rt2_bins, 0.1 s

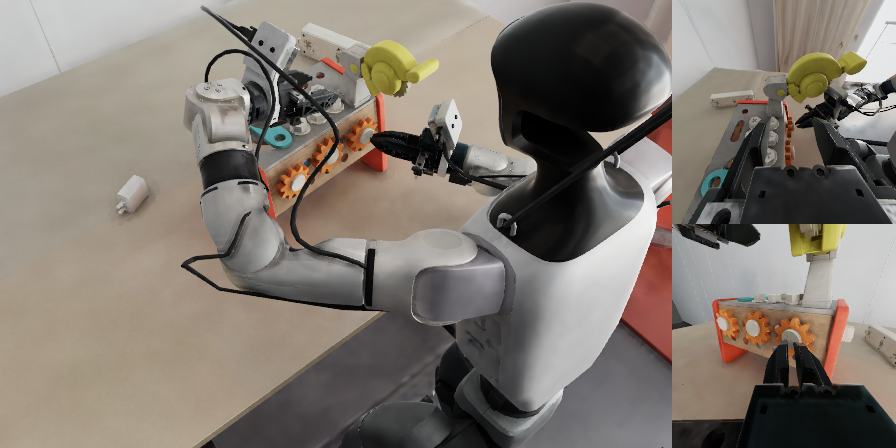R 321 -21 118, 79 61 3, 61 -79 1, 7. L 341 71 243, 17 -93 -33, -98 -19 1, 47. Camera -220 415 780, 52 -35 -78, -55 -83 0

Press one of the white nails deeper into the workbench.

0 130 128 129 128 128 128 236 128 128 128 128 128 128 103
